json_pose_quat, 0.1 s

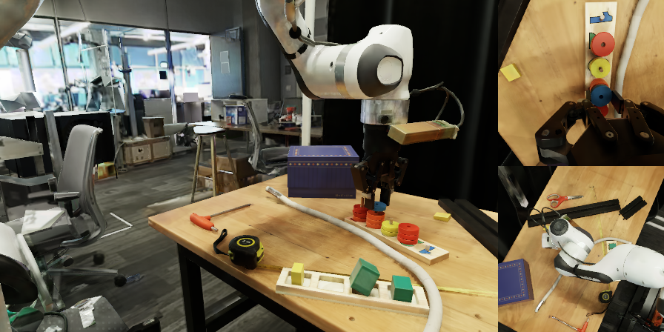R 684 42 66, 0 1 -100, -97 24 0, 36. Camera 67 -297 316, 61 76 -24, 77 -63 -4
{"arm": {"position": [0.684, 0.042, 0.066], "rotation": [0.002, -0.617, 0.787, 0.005], "gripper": 0.036}}

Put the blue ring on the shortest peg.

{"arm": {"position": [0.677, 0.028, 0.085], "rotation": [0.001, -0.616, 0.788, 0.003], "gripper": 0.000}}
